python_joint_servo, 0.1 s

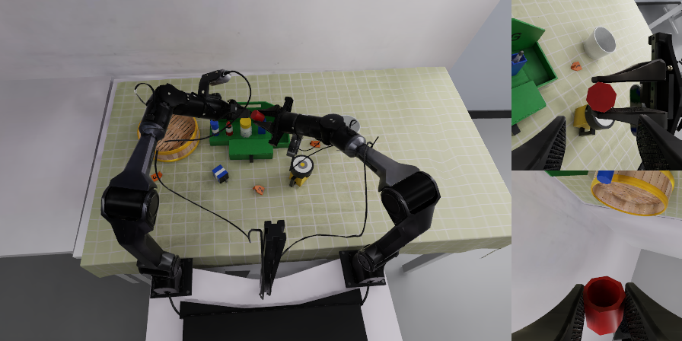R joints 25 94 -68 85 30 62, 378 6 268, 49 80 -34, -86 39 -32, 28. L joints -12 93 -90 -52 66 24, 365 67 309, 25 -79 -56, -49 -61 62, 49. Camera -196 48 991, 48 -2 -88, -5 -100 0
right.servo_j([0.434, 1.635, -1.183, 1.487, 0.528, 1.089])
right.gripper.move(0.028)
left.servo_j([-0.217, 1.626, -1.565, -0.911, 1.159, 0.413])
left.gripper.move(0.049)

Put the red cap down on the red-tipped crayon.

right.servo_j([0.436, 1.635, -1.181, 1.482, 0.530, 1.090])
right.gripper.move(0.000)
left.servo_j([-0.236, 1.644, -1.571, -0.911, 1.142, 0.416])
left.gripper.move(0.050)
